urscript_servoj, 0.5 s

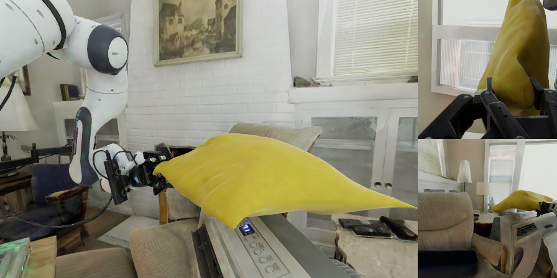R joints 31 53 22 -112 -77 50 79, 430 129 362, 35 -88 33, 13 -31 -94, 44. Camera 204 -437 532, 52 84 -14, 85 -53 -1
servoj([0.5432, 0.9265, 0.3789, -1.9580, -1.3369, 0.8653, 1.3746])
rq_move(126)

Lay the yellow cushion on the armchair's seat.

servoj([0.6439, 0.8380, 0.4520, -2.0591, -1.3731, 0.8667, 1.3616])
rq_move(237)
